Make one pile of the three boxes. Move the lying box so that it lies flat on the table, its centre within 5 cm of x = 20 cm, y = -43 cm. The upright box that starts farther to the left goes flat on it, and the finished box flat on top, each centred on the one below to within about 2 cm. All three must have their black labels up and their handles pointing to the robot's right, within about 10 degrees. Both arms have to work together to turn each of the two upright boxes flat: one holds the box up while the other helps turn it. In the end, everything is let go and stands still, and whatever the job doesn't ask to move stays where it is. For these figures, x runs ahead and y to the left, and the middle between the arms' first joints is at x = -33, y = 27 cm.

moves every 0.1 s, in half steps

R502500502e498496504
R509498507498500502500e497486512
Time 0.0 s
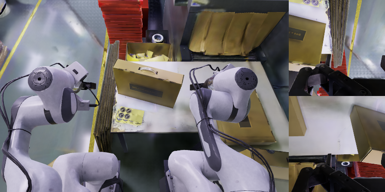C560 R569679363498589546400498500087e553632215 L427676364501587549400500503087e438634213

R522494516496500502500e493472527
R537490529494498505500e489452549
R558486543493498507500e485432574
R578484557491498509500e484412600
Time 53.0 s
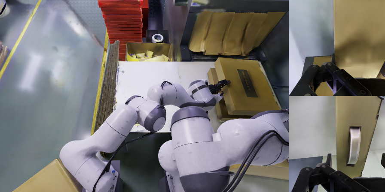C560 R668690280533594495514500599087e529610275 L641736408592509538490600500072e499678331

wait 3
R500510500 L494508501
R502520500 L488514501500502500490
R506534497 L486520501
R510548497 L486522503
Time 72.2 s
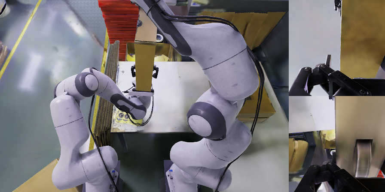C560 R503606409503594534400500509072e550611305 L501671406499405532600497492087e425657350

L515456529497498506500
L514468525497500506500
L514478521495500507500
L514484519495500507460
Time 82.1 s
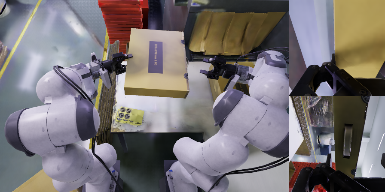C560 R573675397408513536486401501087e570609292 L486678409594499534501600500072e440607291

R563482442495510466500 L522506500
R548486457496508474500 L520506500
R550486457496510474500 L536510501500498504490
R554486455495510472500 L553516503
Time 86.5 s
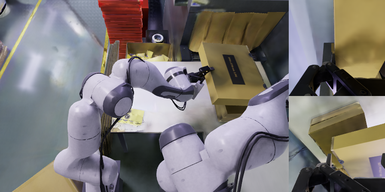C560 R646665332513590542407497536087e525612265 L602700406591506541494600498072e466630328

R512506499495496494500 L612540511505502508490
R512506499495496494500 L597538511503502508490
R512506499495498494500 L601542508503502508490
R510506501496498496500 L603542510503502508490
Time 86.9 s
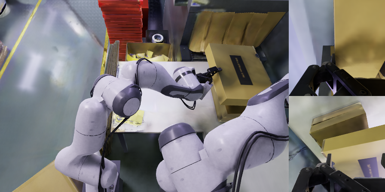C560 R647665331514590541406499535087e524612265 L613702406591506541494600498072e473637331

R508504501 L611546509505502508490
R506502501 L595544509505502508490
R506502501 L595554507505502508490e585588504
R506500501 L589560507505502508490e582592500
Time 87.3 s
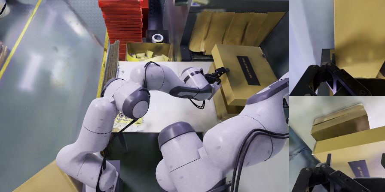C560 R647665331515591540406500534087e524612266 L625704406591506541494600498072e481645332

R504500502 L587562508505502508490
L573556503505502508490
L560560502503502508490
R502496502 L549560503503502510490
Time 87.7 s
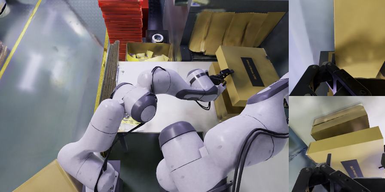C560 R648666331514591540406500534087e525612266 L633708407591506541495600498072e488653332

R502496502 L542560502505502510490
R502496502 L538558500505502510490
R500496502 L536556497505504510490
L531550493505504510490
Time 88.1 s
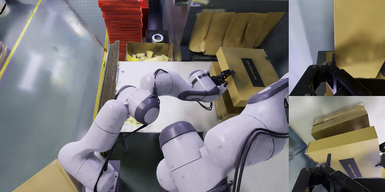C560 R648666332515591540406500534087e525612266 L636711408591506541495600497072e491658332

L527550491507504509490
L525550492507504509490
L525552492507504509490
L523552490507504509490
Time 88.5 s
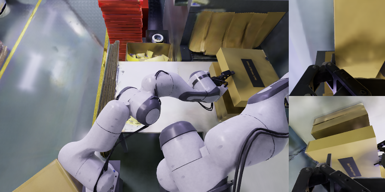C560 R648665332515591540406500534087e525612266 L637713408591506542495600497072e492661332

L523546488507506509490
L521542488507506509490
L519538488507506509490
L519536486507506509490
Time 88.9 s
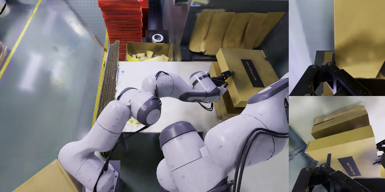C560 R648665332515591540406500534087e525612266 L637714409591506542495600496072e493662332

L519536486507506509490
L519536484507506511490
L517532486507506509490
L511522493507504505490e508522501
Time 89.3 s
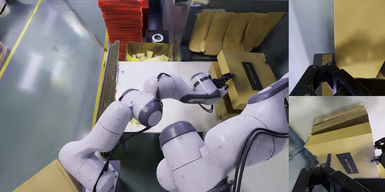C560 R648665332515591540406500534087e525612266 L639718407591509540491600499072e495664332

L506510499
L499498506
L497492506
L496490502
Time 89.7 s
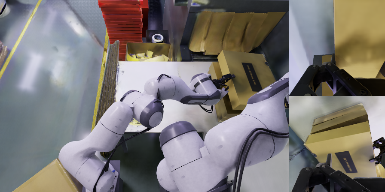C560 R648666332514591540406500534087e525612266 L640720407591509540491600500072e496666332

L498494498
L496498498
L496502498
L496504498
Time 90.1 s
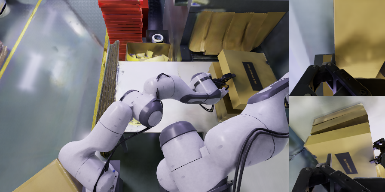C560 R648666332514591540406500534087e525612266 L640718408591508540491600501072e495666332

L498506496
L497504494
L499502494
L499500494
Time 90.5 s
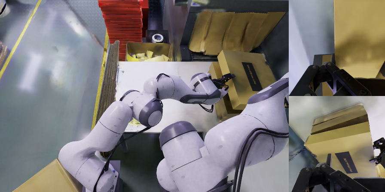C560 R648665332514591540406500534087e525612266 L640719407591508540491600500072e495666332

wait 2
L498496500
L498496500
L498496500
L498496500
L500496498
L500496498
L494502497500498500490
L487508495500496500490
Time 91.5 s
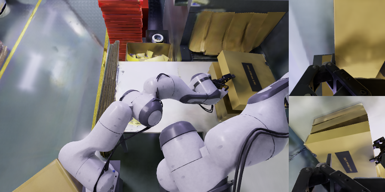C560 R648665332514591540406500534087e525612266 L640719407591509540490600500072e495666332

L487514495
L488518497
L490518501
L492514503
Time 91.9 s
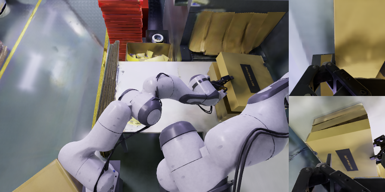C560 R648665332514591540406500534087e525612266 L638722406591509540490600500072e494665333

L494510505500496498516
L496508504500496500516
L498506504500498502516e497508506
L496516502499498508509e498510504
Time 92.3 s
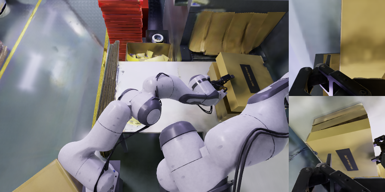C560 R648665332514591540406500534087e525612266 L639719406591506541493600501087e494665333

L496528502498498518500
L498540502497498526500
L498548502496498537500
L500548502496498543500
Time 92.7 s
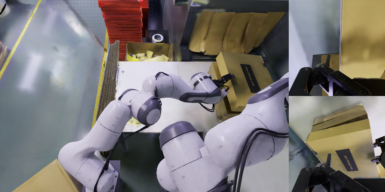C560 R648665332514591540406500534087e525612266 L638719406590513541486599500087e494665332

L494550503498498544500
L488554505500498544500
L475558506499498534500
L461558508498496524500
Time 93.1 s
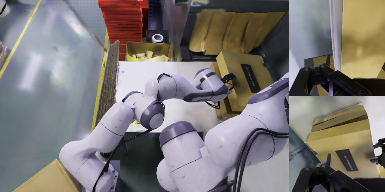C560 R648665332514591540406500534087e525612266 L638719405588526540472596501087e497665330

L443554510498496516500e487458493
L424546505497496514500e473430495
L408520501497498512500
L393500494497498510500
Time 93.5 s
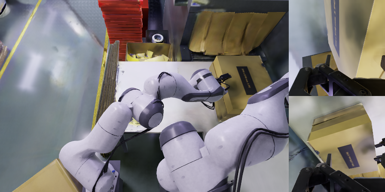C560 R648665332514591540406500534087e525612266 L631721407587527542470595503087e494659330

L397502492493498511500
L388498487493498511500
L384492481491498511500e437390470
L397488478491500509500e446402465
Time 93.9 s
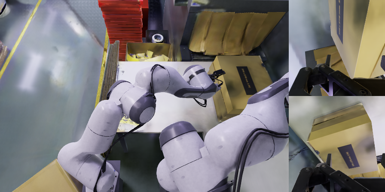C560 R648665332514591540406500534087e525612266 L619713409586527543469595502087e485645329

L409484477493500509500
L436500478493500509500
L456518482495500509500
L473532487495500509500
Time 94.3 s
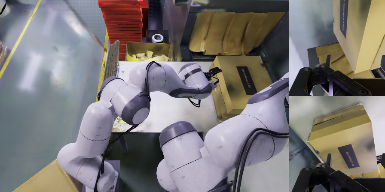C560 R648665332514591540406500534087e525612266 L611707407586528542469595502087e480636325

L481540492495500509500
L486542497493500509500
L486540499495500507500
L490534501495500507500
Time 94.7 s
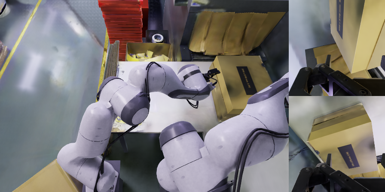C560 R648665332514591540406500534087e525612266 L609710406586530542467594501087e479635325

L496524500496500504500
L502512500
L506506499
L506504499
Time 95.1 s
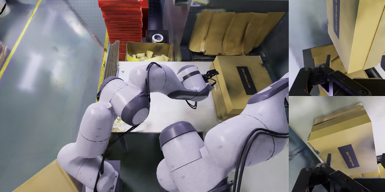C560 R648665332514591540406500534087e525612266 L608712406586531541466594500087e479635325

L504504502
L502504504
L503502506
L503500506
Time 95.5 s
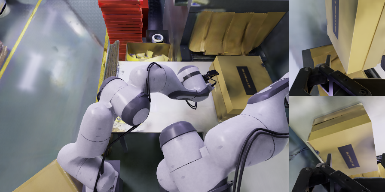C560 R648665332514591540406500534087e525612266 L608712405586531541466594500087e480635324

L503500506
L502500504
hold
hold
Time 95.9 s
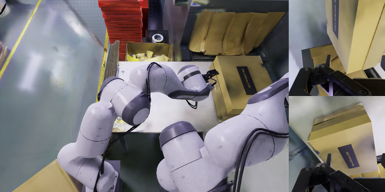C560 R648665332514591540406500534087e525612266 L609712406585532541466594499087e480636325

hold
hold
hold
hold
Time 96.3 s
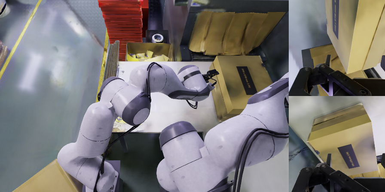C560 R648665332514591540406500534087e525612266 L609712406585532541466594499087e480636325

hold
hold
hold
hold
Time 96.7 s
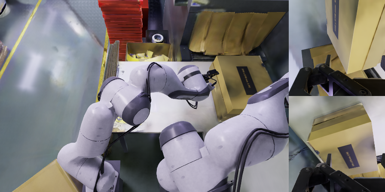C560 R648665332514591540406500534087e525612266 L609712406585532541466594499087e480636325

hold
hold
hold
hold
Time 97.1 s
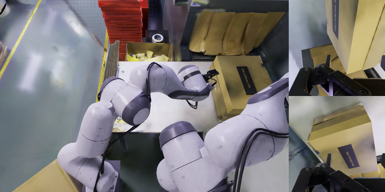C560 R648665332514591540406500534087e525612266 L609712406585532541466594499087e480636325

done
